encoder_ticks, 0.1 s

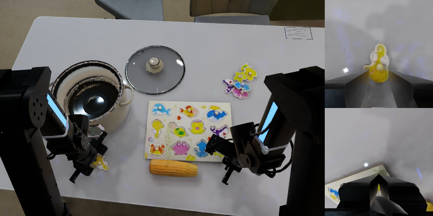R joints 16 122 22 31 2 -45, 239 -174 23, 29 10 -95, -81 55 -19, 0. L joints 4 123 31 8 5 -53, 233 257 30, 8 -3 -100, -84 54 -9, 28. Camera -1 0 850, 46 5 -89, -1 -100 -6
2227,3430,2300,2399,2068,1538,0,2093,3443,2404,2144,2106,1440,28

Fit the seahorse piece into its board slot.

2226,3438,2297,2373,2072,1538,0,2091,3439,2404,2131,2115,1439,29
